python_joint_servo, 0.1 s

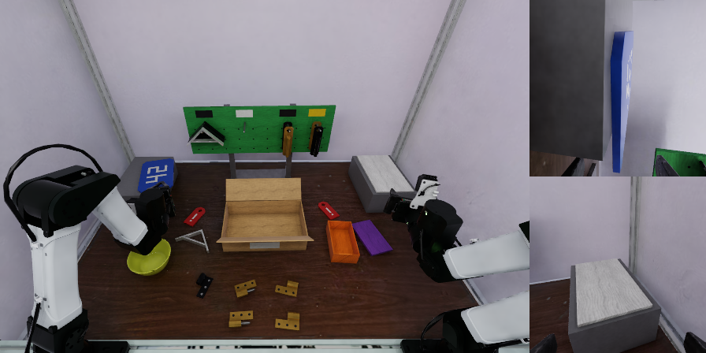R joints 8 78 12 62 23 3, 354 -419 170, 96 -26 -8, -27 -96 -2, 94. L joints -19 117 36 72 -32 -96, 457 342 98, 96 24 -14, 13 4 99, 53. Camera -162 2 664, 77 0 -63, 0 -100 0
right.servo_j([0.144, 1.364, 0.205, 1.078, 0.407, 0.060])
right.gripper.move(0.094)
left.servo_j([-0.323, 2.048, 0.635, 1.249, -0.567, -1.670])
left.gripper.move(0.053)

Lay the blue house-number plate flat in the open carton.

left.servo_j([-0.303, 2.052, 0.709, 1.167, -0.548, -1.664])
left.gripper.move(0.043)
